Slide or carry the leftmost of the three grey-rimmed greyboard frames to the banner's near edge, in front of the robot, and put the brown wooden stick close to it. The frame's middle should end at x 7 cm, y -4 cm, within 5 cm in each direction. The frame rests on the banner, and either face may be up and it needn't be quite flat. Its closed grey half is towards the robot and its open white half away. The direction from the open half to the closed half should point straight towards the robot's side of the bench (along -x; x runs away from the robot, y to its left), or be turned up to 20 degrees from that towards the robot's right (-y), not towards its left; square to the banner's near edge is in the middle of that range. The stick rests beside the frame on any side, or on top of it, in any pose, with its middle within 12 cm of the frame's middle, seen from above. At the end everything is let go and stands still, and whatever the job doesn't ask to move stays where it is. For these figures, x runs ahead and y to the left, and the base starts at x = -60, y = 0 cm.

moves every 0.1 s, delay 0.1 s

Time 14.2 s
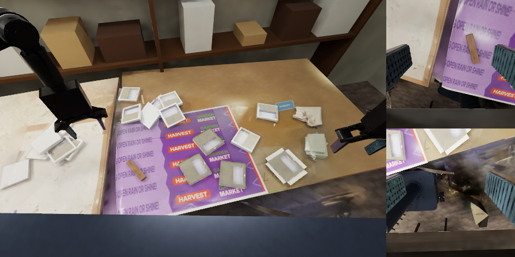C554 R606616313497600501600503495086 L408637345495600500588504547086 E500554

L552547524501482501500
L557549518501483500500
L561550512501483499500
L563549504501483499500
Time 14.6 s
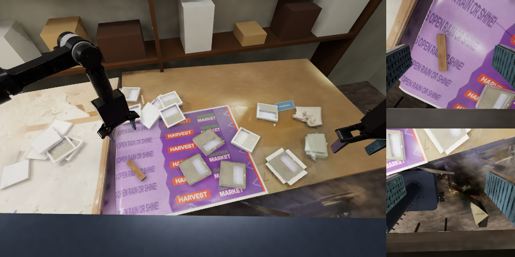C554 R606616313497600501600503495086 L430657355494600500570504571086 E500554

L564548498500484499500
L564545492500485498500
L561541487500486498500
L555535483500488498500
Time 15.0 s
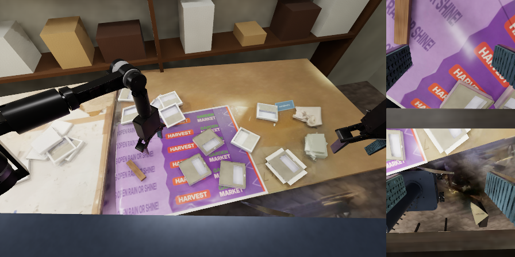C553 R609617316497600501600503497086 L459678354496600500548502588086 E500554

L550529482500489498500
L543523483500491498500
L536519484500493499500
L526513487500495499500
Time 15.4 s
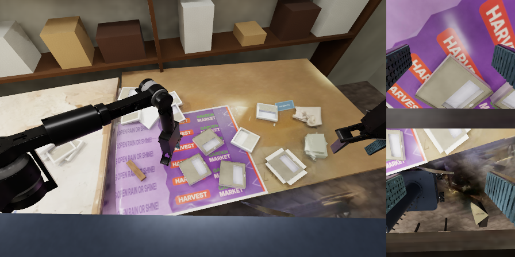C553 R609617316497600501600503497086 L478690347499600499533501595086 E500554

L515507492500497499500
L505503497
hold
hold
